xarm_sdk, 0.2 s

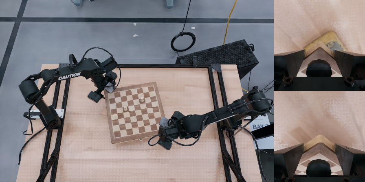R -48 -126 93, 18 29 -94, -85 52 -1, 60. L 154 179 94, -14 -18 -97, 84 -54 -2, 60. Camera -246 17 1069, 39 0 -92, 0 -100 0
right.set_servo_cartesian([-47.5, -125.6, 92.9, -179.7, 20.3, -121.4])
right.set_gripper_position(639)
left.set_servo_cartesian([153.7, 179.5, 93.6, -179.1, 13.1, 57.3])
left.set_gripper_position(633)

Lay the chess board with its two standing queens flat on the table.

right.set_servo_cartesian([-62.1, -145.9, 95.2, -179.9, 20.8, -118.9])
right.set_gripper_position(590)
left.set_servo_cartesian([118.1, 162.3, 94.9, -179.2, 14.2, 60.2])
left.set_gripper_position(590)
